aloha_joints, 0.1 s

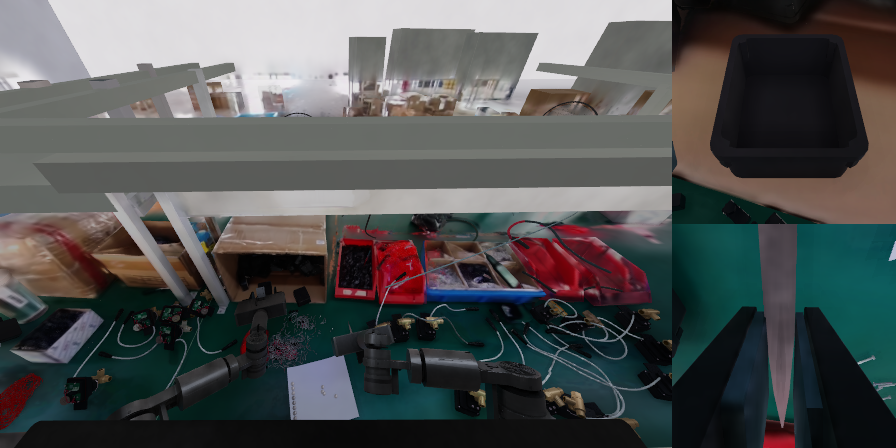R joints 132 -100 2 73 18 -78 74, 401 -61 64, 41 9 -91, -22 98 0, 7. L joints -102 -99 138 -49 67 55 -102, 579 264 47, 83 23 -50, 27 -96 0, 74. Torso joints 59. Base. Camera 71 -2 787, 78 0 -62, 0 -100 0
[-1.776, -1.730, 2.414, -0.863, 1.171, 0.961, -1.788, 0.90, 2.311, -1.741, 0.032, 1.270, 0.320, -1.368, 1.296, 0.09, 0.059, 0.000, 0.000, 0.000]

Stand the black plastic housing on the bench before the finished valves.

[-1.794, -1.735, 2.413, -0.820, 1.179, 0.946, -1.815, 0.90, 2.338, -1.734, 0.030, 1.244, 0.361, -1.311, 1.224, 0.05, 0.059, 0.000, 0.000, 0.000]
